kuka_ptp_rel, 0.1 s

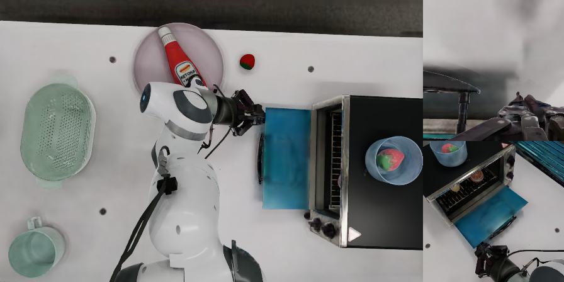R joints 9 52 -4 -96 -61 117 -36, 608 -163 31, -2 -80 -60, 100 -2 0, 0. Camera 499 29 1055, 4 -3 -100, 2 -100 3

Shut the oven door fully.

PTP_REL {A1 -0.02, A2 -0.86, A3 0.09, A4 -0.52, A5 0.09, A6 -0.22, A7 -0.33}
GRIP(0.3)
